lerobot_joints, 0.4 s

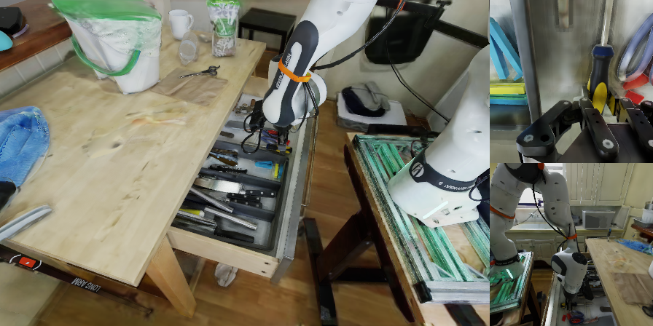R joints -11 36 -20 -139 27 162 136, 322 -258 -176, -17 3 -99, -18 -98 0, 28. Camera 498 367 448, -4 -66 -75, -100 -1 6
{"j1.pos": -10.7, "j2.pos": 35.9, "j3.pos": -19.5, "j4.pos": -139.0, "j5.pos": 26.9, "j6.pos": 162.1, "j7.pos": 136.1, "grip.pos": 32}

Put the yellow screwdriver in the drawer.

{"j1.pos": -10.7, "j2.pos": 35.9, "j3.pos": -19.5, "j4.pos": -139.0, "j5.pos": 26.9, "j6.pos": 162.1, "j7.pos": 136.1, "grip.pos": 46}
